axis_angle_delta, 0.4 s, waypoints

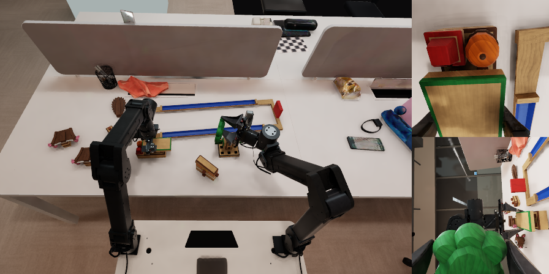R 397 -39 225, 49 87 1, -6 5 -100, 70. L 394 257 71, 0 -1 -100, 100 5 0, 63. Camera -93 41 915, 53 -2 -85, 0 -100 2

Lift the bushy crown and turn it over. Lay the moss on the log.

right position: -1.2 0.6 0.0; rotation: 0.70 -0.36 0.62 3.4; gripper: 2.9
left position: 0.0 0.0 0.1; rotation: -0.58 -0.79 0.21 0.2; gripper: 2.2
